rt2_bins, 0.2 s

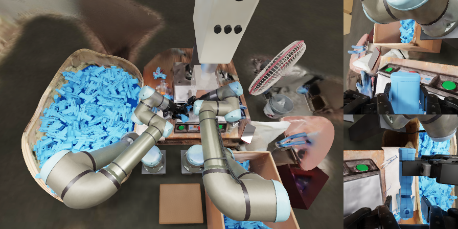R 287 -95 266, 8 70 -71, 8 70 71, 50. L 226 -66 248, -8 -70 -71, -12 71 -69, 46. Camera -191 32 1082, 46 -2 -89, -1 -100 2

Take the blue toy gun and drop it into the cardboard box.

0 128 128 128 128 128 128 121 128 128 128 128 128 128 239
